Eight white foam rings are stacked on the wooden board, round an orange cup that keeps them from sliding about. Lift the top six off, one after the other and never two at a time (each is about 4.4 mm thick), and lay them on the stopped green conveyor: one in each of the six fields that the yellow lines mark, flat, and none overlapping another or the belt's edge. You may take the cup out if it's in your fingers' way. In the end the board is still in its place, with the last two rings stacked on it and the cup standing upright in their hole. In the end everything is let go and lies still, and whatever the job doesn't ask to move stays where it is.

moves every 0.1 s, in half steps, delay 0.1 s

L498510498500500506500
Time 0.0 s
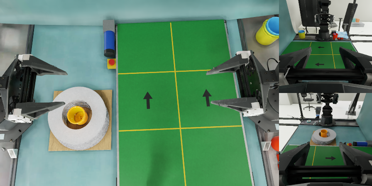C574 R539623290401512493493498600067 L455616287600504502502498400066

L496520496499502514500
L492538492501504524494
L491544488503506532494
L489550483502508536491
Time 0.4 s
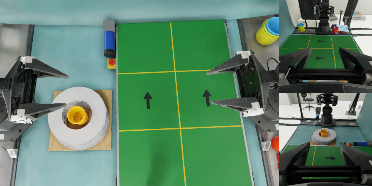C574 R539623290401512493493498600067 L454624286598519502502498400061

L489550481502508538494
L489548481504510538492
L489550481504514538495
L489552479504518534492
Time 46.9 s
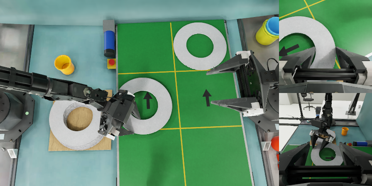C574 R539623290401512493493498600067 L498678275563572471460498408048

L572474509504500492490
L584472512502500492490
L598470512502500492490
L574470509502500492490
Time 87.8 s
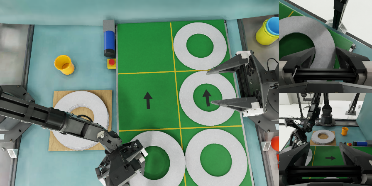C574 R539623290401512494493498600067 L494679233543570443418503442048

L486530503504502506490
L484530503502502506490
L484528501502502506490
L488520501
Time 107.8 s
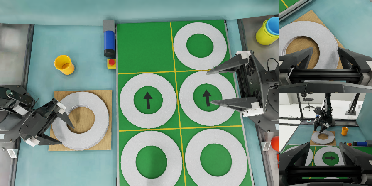C574 R539623290401512494493498600067 L436682266559570460441503419058

L484512495500502506500
L488508495
L490508498
L496504498
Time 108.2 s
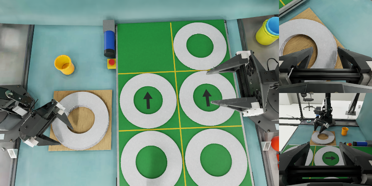C574 R539623290401512494493498600067 L435684266557572459441502420058

L496502498
hold
hold
hold
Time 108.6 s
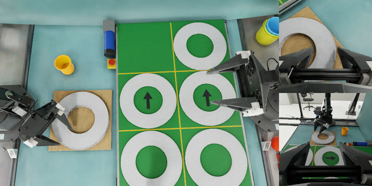C574 R539623290401512494493498600067 L434684266556572459440501420058

hold
L504504500
L508508498
L506510496
L506510496
L504506498
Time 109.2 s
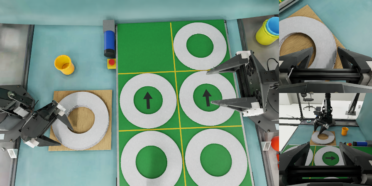C574 R539623290401512494493498600067 L435686265556572460440501420058

L504504500
hold
hold
hold
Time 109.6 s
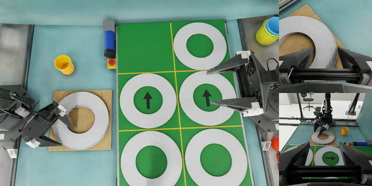C574 R539623290401512494493498600067 L435687265556572460441501420058

hold
hold
hold
hold
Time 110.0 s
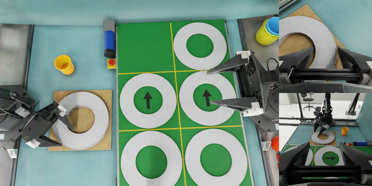C574 R539623290401512494493498600067 L435687265556572459440501420058

hold
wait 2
L502500500500500500481
L502500500500500500481
L502500500500500500489
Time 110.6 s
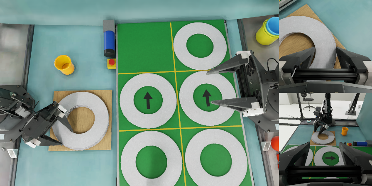C574 R539623290401512494493498600067 L435687265556572459440501420048

L502498500500500500491
L502498500500500500492
L502498500500500498492
hold
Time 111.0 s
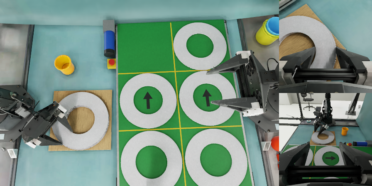C574 R539623290401512494493498600067 L435687265556572459440501420048

hold
hold
hold
L500478500
L500456500
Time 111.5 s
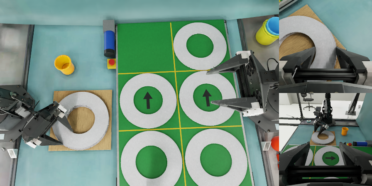C574 R539623290401512494493498600067 L435686265556572459441500420048

L504434504
L508424508506502496490
L529442531508496496490
L548466552510488496490
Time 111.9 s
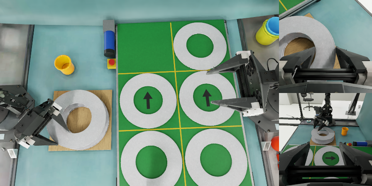C574 R539623290401512494493498600067 L436674265557571459442499418048

L552484556506482498490
L556490557502482498490
L559494561500482498490
L563496565500480500490
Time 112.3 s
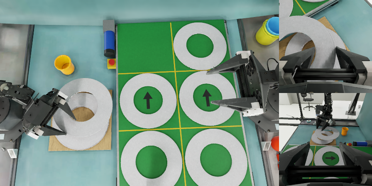C574 R539623290401512494493498600067 L444673275561572466450501413048

L565496567500480500490
L567496565500484500490
L567496567500486498490
L567496567500488498490
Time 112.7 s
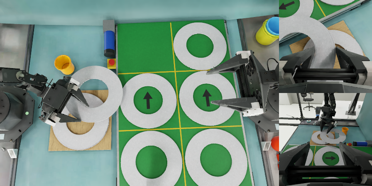C574 R539623290401512494493498600067 L454673286563572472459500409048

L565496567502488498490
L565494567502490498490
L565494567502492498490
L565494567502494498490
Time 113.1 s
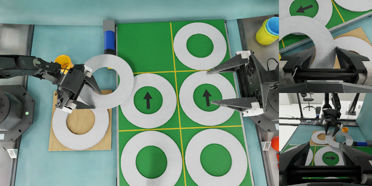C574 R539623290401512494493498600067 L464673297565572476464501407048

L563494569500494498490
L563494567
L565492569
L565492567
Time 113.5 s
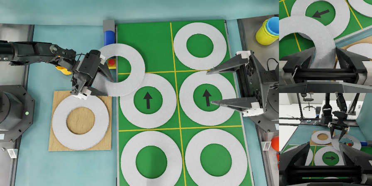C574 R539623290401512494493498600067 L474673307565572476466500406048

L565492567
L565490569
L563488569
L544488548
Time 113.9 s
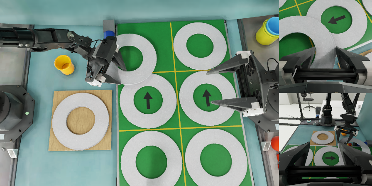C574 R539623290401512494493498600067 L485673318565572476466499406048

L538490542
L538490540
L540488542
L536486540504500496490
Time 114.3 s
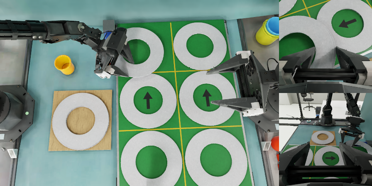C574 R539623290401512494493498600067 L490674324565572476465499406048

L533486533
L523486525
L521486523
L519486521
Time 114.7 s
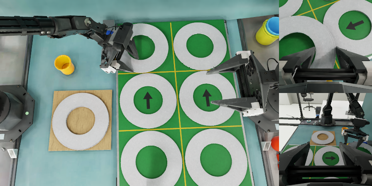C574 R539623290401512494493498600067 L493674327564573475464500407048

L521484521
L519484523
L521484523
L519484521
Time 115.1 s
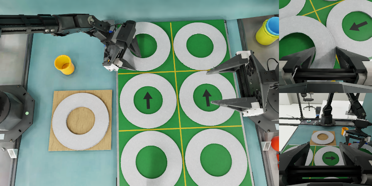C574 R539623290401512494493498600067 L495675329564573475464500407048

L515482517
L512482511
L510480510
L508482510
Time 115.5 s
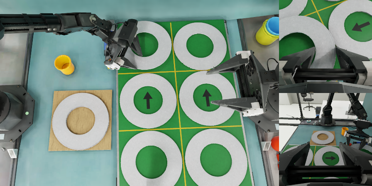C574 R539623290401512494493498600067 L496675330564573475464500407048

L506484508
L504488508
L504488504
L504488502
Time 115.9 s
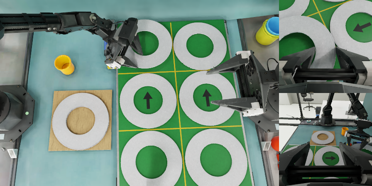C574 R539623290401512494493498600067 L497674331565572476465501406048

L504488502
L502492500
L502494500
hold
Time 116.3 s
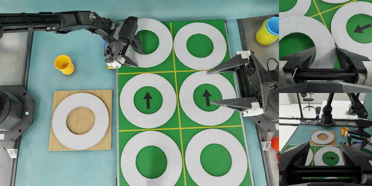C574 R539623290401512494493498600067 L497673331566572477466501406048

hold
hold
L500512498
L500522498
L500532498
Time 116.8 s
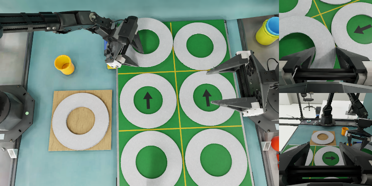C574 R539623290401512494493498600067 L498673332567571478466502406048

L498540496
L494546494
L492542492496502506490
L492542490496502506490
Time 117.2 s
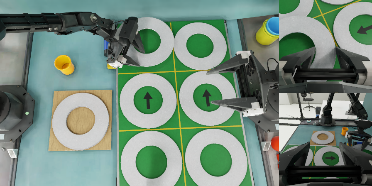C574 R539623290401512494493498600067 L498675332568570478466504406048

L490542490496502506490
L492542492496500506490
L490544490496500506490
L488542489498502506490
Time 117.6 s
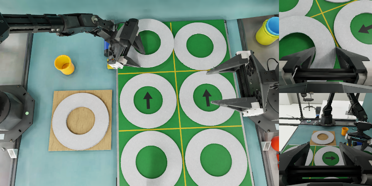C574 R539623290401512494493498600067 L499677333568570478467503406048

L488536489498502506490
L488534489496502506490
L489532487496502506490
L489530487496502506490
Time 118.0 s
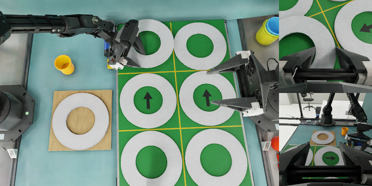C574 R539623290401512494493498600067 L499678333568570479466504406048

L489530487496502506490
L489530487496502508490
L490522490498502506490
L494514494
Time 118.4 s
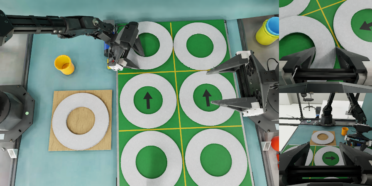C574 R539623290401512494493498600067 L498681332566571478466502406048

L496506498
L498504498
hold
hold
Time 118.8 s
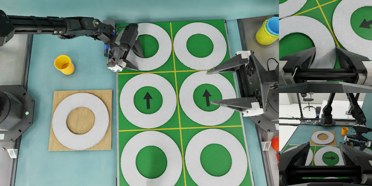C574 R539623290401512494493498600067 L497682332566572477466502406048

hold
L500500500498500500514
L500500500498500500511
L500500500500500500507
hold
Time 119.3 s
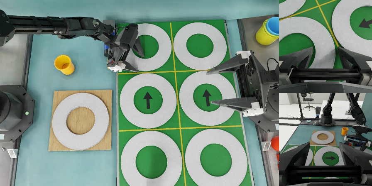C574 R539623290401512494493498600067 L497682331566572477465501406058

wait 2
L502486500
L502472502
L502464500
L504450502
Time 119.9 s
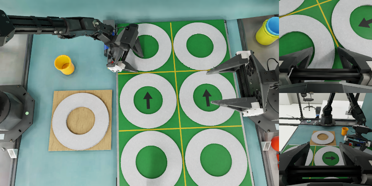C574 R539623290401512494493498600067 L496682331564573476466499406058

L490442502504498496500
L474438501504494496500
L446452496504490498493
L428470497504486502493
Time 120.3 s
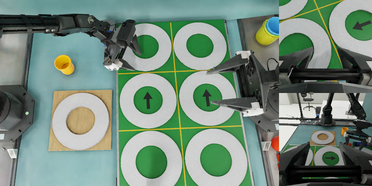C574 R539623290401512494493498600067 L492675330565573478468500405055

L418480498504482504495
L446484502502486500500
L444486500502486500494
L432488495502484502495
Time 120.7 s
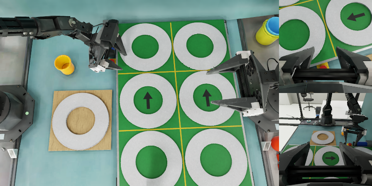C574 R539623290401512494493498600067 L481673329564575484477499403048

L418488494504482504500
L442490499504486502500
L442492499502486502494
L430494495502484504494
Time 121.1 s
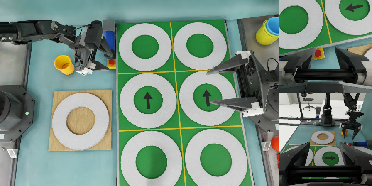C574 R539623290401512494493498600067 L469672327564576490485500401044

L418492494502480506500
L440496499502484504500
L440496497502484504494
L428498493500482506494
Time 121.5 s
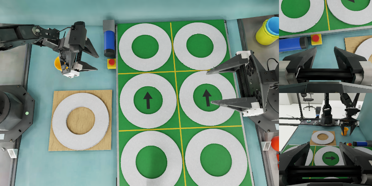C574 R539623290401512494493498600067 L458670326563578497495500400038

L416496492500478506500
L438500497502484504500
L444502498502486504495
L446504494500484506495
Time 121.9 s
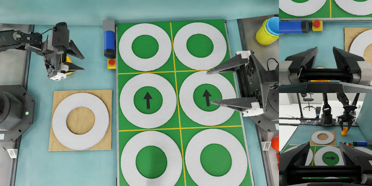C574 R539623290401512494493498600067 L447669325561579504505501400033

L446502496500484506500
L452504498500486504500
L460504498500490504500
L472506497498492504500
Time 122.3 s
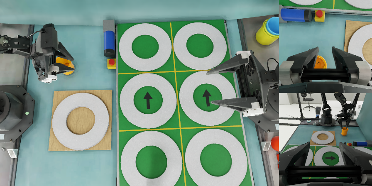C574 R539623290401512494493498600067 L438668324559580510514502401031

L478506497498494504500
L478506497498494504500
L478506497498494504500
L478506499498494504500
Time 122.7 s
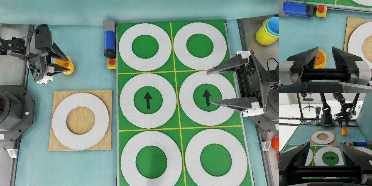C574 R539623290401512494493498600067 L435668324558580512518501402031

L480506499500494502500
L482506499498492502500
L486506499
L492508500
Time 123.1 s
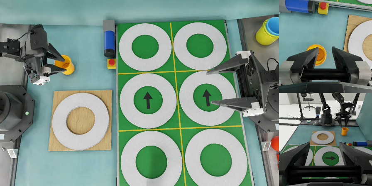C574 R539623290401512494493498600067 L433668323558580514521502402031

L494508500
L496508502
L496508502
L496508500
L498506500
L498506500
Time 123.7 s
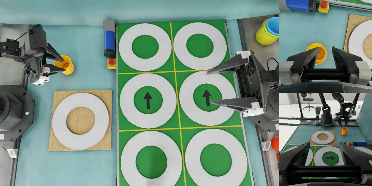C574 R539623290401512494493498600067 L432668323557581513521501402031

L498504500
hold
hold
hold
